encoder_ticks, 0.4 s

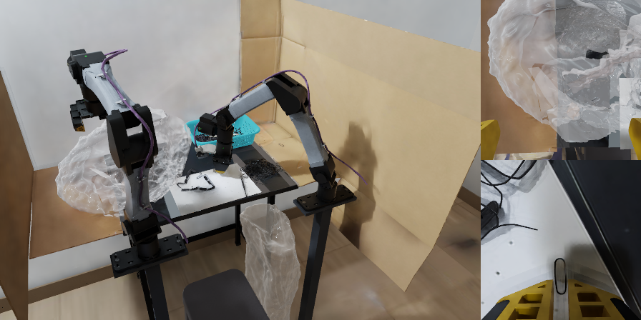R joints 42 118 80 -45 -2 -19, 297 -33 15, 7 12 -99, 87 -49 0, 6. L joints 12 77 97 -82 7 11, 280 350 301, 47 -2 -88, 0 -100 2, 92. Camera -773 368 796, 77 -35 -54, -41 -91 0
2522,3386,2963,1531,2020,1837,6,2188,2928,3149,1115,2123,2167,92

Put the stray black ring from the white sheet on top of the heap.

2477,3277,2965,1372,2029,1826,0,2188,2928,3149,1115,2123,2167,93
